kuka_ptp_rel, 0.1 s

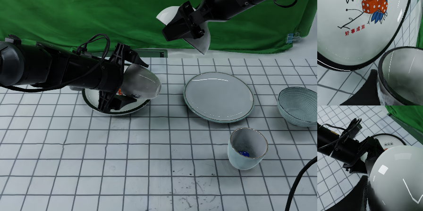R joints 18 113 -106 34 52 -47, 453 -33 249, 33 65 -68, 83 -55 -13, 96. L joints -16 115 -71 -78 24 -3, 463 65 92, 51 -59 -63, 58 -31 76, 75. Camera 20 13 505, 67 0 -74, 1 -100 1

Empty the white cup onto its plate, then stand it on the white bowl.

R: GRIP(55.1)
L: PTP_REL {A1 -1.82, A2 -1.44, A3 1.80, A4 -0.19, A5 -3.69, A6 2.40}
L: GRIP(35.2)
